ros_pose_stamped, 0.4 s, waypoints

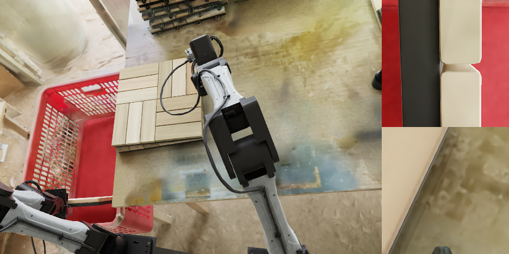R 511 11 52, 45 29 -85, 54 -84 0, 0. L 119 529 -80, 18 43 -88, 96 12 25, 24. Camera -4 -213 857, 39 29 -88, 12 -96 -26
right_pose: {position: {x: 0.5114, y: 0.0106, z: 0.0520}, orientation: {x: -0.922, y: -0.270, z: -0.265, w: 0.079}}
right_gripper: {position: 0.0000}
left_pose: {position: {x: 0.1195, y: 0.5290, z: -0.0798}, orientation: {x: -0.624, y: -0.744, z: -0.230, w: 0.071}}
left_gripper: {position: 0.0240}

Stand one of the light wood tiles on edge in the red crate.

right_pose: {position: {x: 0.5116, y: 0.0153, z: 0.0499}, orientation: {x: -0.920, y: -0.273, z: -0.269, w: 0.080}}
left_pose: {position: {x: 0.0932, y: 0.4948, z: -0.1043}, orientation: {x: -0.630, y: -0.757, z: -0.154, w: 0.081}}
left_gripper: {position: 0.0000}
